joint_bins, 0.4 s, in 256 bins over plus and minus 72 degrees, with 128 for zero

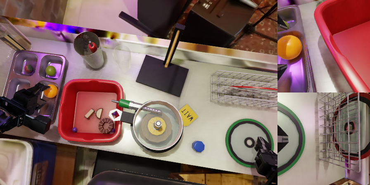R joints -14 -101 91 -128 -71 -30 -32, 247 -400 68, 72 1 -69, 2 -100 0, 0. L joints 73 62 32 -125 -36 4 -26, 288 411 56, 56 -14 -82, -77 27 -57, 62. Camera 183 25 802, 22 4 -97, 17 -99 0

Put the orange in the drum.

128 128 128 128 128 128 128 0 118 138 113 134 132 135 134 147
